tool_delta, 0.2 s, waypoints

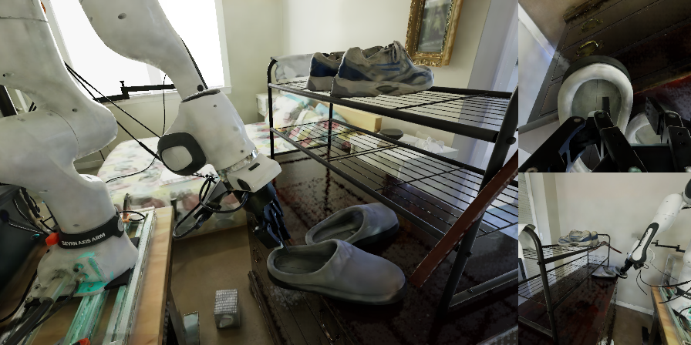R 26 369 431, 38 92 -5, 16 -1 99, 43. Camera 427, -3 42 91, 100 7 0

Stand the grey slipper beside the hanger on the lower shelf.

R496502524500502498501
